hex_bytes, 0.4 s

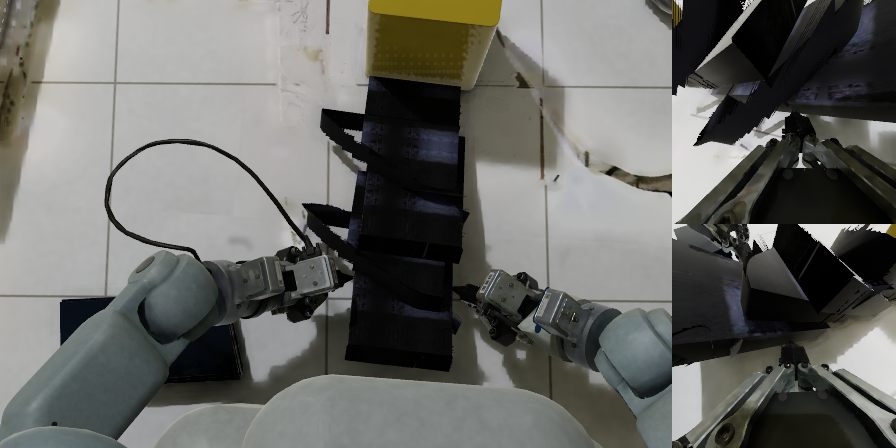R 157 1376 139, -61 73 31, 46 1 89, 0. L 16 1373 153, 66 73 15, 23 0 -97, 0. Camera 1434, 0 99 16, 100 0 0

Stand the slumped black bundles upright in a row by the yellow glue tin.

8FCAAE8687F3800805FFF8FA54D8657F880A7FFFFF
